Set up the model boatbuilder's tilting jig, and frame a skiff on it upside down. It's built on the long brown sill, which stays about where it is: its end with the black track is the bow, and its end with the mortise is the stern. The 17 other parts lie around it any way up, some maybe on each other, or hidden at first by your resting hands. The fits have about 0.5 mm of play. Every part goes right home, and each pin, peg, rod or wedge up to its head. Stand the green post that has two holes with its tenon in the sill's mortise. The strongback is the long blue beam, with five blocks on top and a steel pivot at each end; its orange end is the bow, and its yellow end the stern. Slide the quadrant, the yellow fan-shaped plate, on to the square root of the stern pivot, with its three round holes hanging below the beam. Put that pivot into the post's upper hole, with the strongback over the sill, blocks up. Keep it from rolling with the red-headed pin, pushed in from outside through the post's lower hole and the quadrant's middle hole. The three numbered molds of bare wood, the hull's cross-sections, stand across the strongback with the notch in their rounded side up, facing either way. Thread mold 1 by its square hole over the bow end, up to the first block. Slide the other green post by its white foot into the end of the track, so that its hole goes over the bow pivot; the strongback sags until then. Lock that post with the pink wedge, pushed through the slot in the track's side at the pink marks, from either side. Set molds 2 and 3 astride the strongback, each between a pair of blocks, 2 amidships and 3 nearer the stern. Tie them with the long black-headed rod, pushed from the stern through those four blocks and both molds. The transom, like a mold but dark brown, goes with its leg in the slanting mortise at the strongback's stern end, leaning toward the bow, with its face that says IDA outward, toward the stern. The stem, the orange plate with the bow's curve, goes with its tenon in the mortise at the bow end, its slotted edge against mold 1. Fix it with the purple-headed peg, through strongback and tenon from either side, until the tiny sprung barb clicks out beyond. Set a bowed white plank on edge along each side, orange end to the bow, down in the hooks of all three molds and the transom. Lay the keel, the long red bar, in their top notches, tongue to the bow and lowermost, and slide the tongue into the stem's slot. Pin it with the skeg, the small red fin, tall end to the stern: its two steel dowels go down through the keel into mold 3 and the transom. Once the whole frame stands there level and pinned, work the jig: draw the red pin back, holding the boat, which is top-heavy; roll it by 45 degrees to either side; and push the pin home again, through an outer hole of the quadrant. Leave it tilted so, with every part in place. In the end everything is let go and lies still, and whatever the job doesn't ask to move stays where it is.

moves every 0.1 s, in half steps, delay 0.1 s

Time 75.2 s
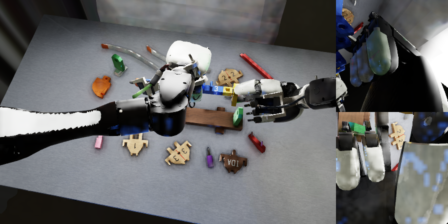C566 R543650326414507551489401495045 L516649330541591498516495599014

R498500498
R494500501
R492500502
R490500502
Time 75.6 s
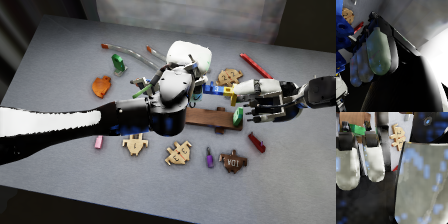C566 R542650326414507551490401496045 L516649330541591498516495599014

R492500502
R494500499
R496500499
R496500499
R496500499
R496500499
R496500499
R496500499
R496500499
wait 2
R500500498
R501500496499498504490
R500500498
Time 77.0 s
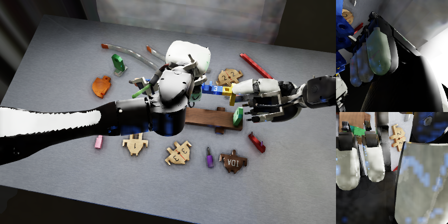C566 R542650326414506550491400496045 L516649330541591498516495599014

R495498505
R495502503
R494504499
R495500497
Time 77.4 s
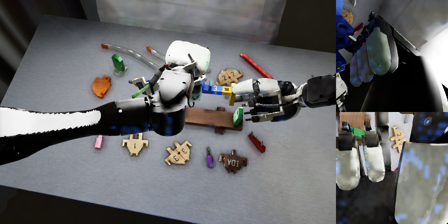C566 R542650326414505550492400496045 L515649331541591498515495599014

R493498497
R493496497 L504500497
R494494499
R494498499
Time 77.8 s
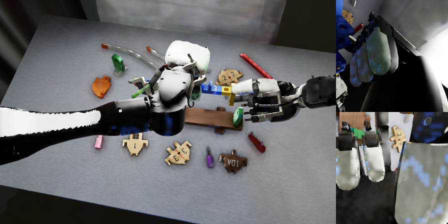C566 R542650326414506551491400497045 L515649331540591498515495599014

R493500504
R492500500
R491500496
R491500496 L504498499
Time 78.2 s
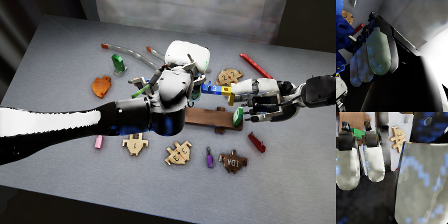C566 R542650326414506551491400497045 L515649331540592499515495599014

R489498498 L504498499
R490498500 L504498499
R491500498 L504498499
R491500498
R491498498
R489498498
R491500498
R491500498
R491500498
R491500498
R493500497
R493500497
R493500497
R493500497
R497498496
R502496498
R498498500
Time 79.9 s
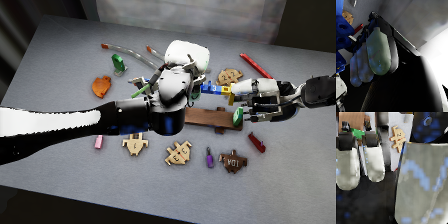C566 R542650326414506551491400497045 L515649331540591498515495599014

R495498503
R492500502
R492504500
R491500498
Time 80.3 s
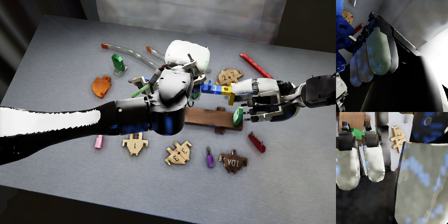C566 R542650327414506551492400497045 L515649331540592499515495599014

R489498496
R489496496 L503500495
R489494498 L504500497
R488496500 L504500497
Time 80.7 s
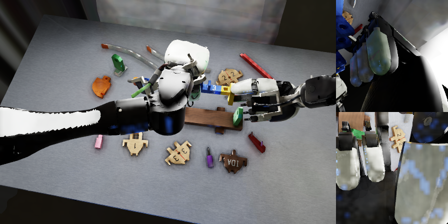C566 R541650327414506551491400497045 L515649331540592499515495599014

R486500503 L504500497
R485500499 L504500497
R487500495500500500490 L505500495
R487500495 L505500495
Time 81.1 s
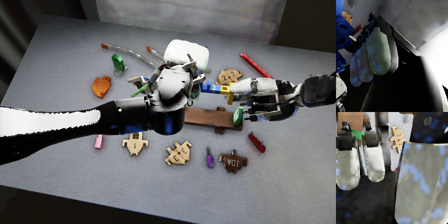C566 R541651327415506552491400497045 L514649331540592499515495599014

R485498497 L507500495
R485498497 L507500495
R487498496 L507500495
R485498497 L507500495
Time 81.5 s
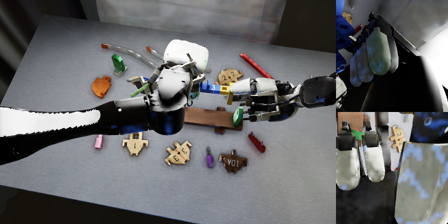C566 R541651327415506552490401496045 L514649331540592499515495599014

R485498497 L507500495
R487498496 L507500495
R487498496 L507500495
R487498496 L507500495
R487498496 L507500495
R487498496 L509500494
R487498496 L507500495
R487498496 L507500495
R487498496 L507500495
R487498496 L507500495
R491498496 L507500495
R495498497503496504490 L507500495
R498498498503496504490 L507500495
R502498498 L507500495
R496498501 L505500495
R493500504 L505500495
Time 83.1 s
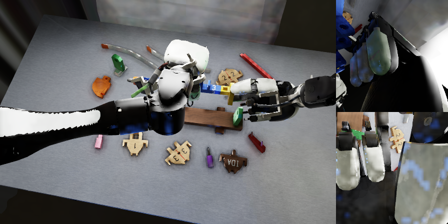C566 R541650327414505551491400495045 L515649331540592499515495599014

R491502504 L504502497
R490504500 L504500497
R489502498 L505500495
R487498495 L505500495
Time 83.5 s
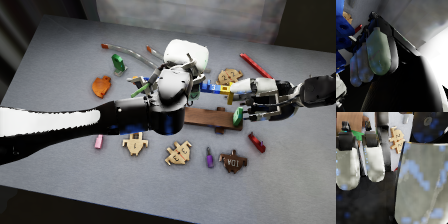C566 R541651327414505551491400495045 L514649331540592499514494599014

R487494496 L507500495
R485494499 L507500495
R484496503 L507500495
R485500505 L507500495
